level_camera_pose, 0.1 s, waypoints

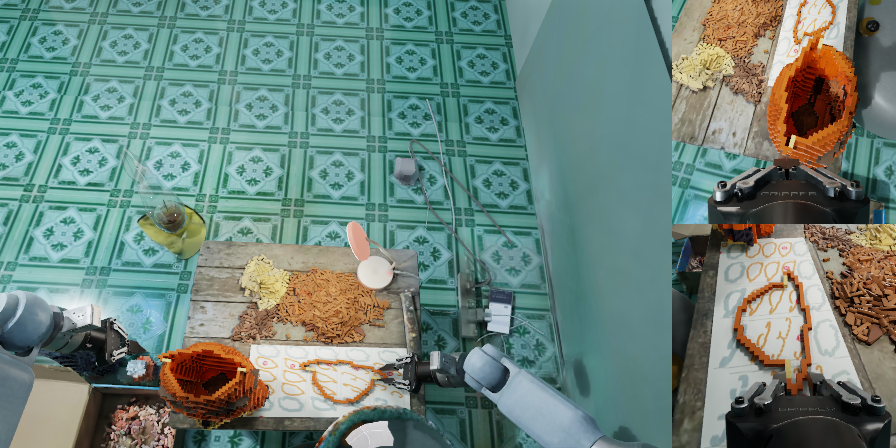R 111 1308 272, -71 70 10, 14 -1 99, 23. L -406 1077 274, 36 93 7, 17 1 -99, 0. Camera 1321, 0 88 47, 100 0 0
R528827318429570510514499599023 L398769319536593507517501401000

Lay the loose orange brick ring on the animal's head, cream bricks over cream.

R528827318429570510514500599000 L401770318535594504511500401000
